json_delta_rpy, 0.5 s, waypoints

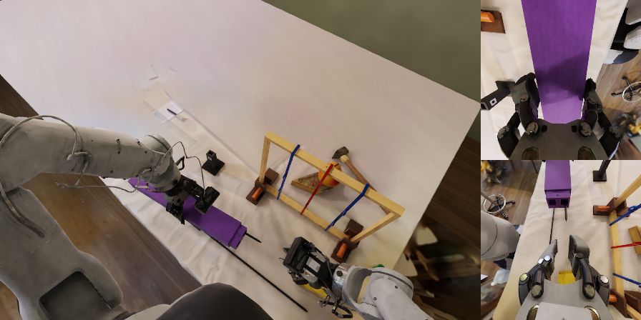R 348 14 153, -14 81 -57, 99 17 0, 21. L 283 307 111, 5 -34 -94, -99 -17 0, 82. Camera 177 17 868, 38 33 -86, 66 -75 0

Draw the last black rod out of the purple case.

{"right": {"position": {"x": -2.3, "y": 57.9, "z": -17.2}, "rotation": {"roll": -0.1, "pitch": -0.1, "yaw": 0.6}, "grip": 0.18}, "left": {"position": {"x": -0.9, "y": -0.6, "z": -0.8}, "rotation": {"roll": 0.1, "pitch": 0.1, "yaw": -0.1}, "grip": 0.35}}
